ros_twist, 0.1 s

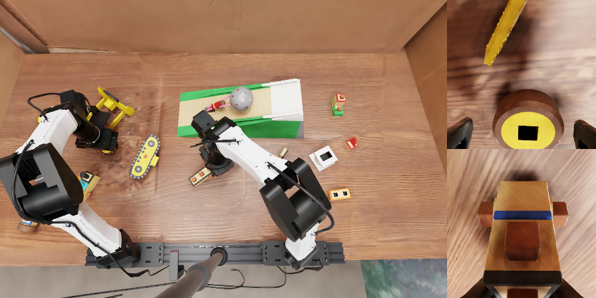R 266 1 54, -11 17 -98, -85 -53 0, 31. L 352 374 29, 2 1 -100, -10 -99 -1, 71. Camera 53 -33 850, 33 0 -95, -1 -100 0

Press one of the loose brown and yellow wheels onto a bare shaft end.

right_twist: {linear: {x: 0.000, y: 0.000, z: 0.000}, angular: {x: 0.00, y: 0.00, z: 0.00}}
right_gripper: {position: 0.000}
left_twist: {linear: {x: -0.007, y: -0.001, z: -0.009}, angular: {x: 0.00, y: 0.00, z: 0.00}}
left_gripper: {position: 0.071}
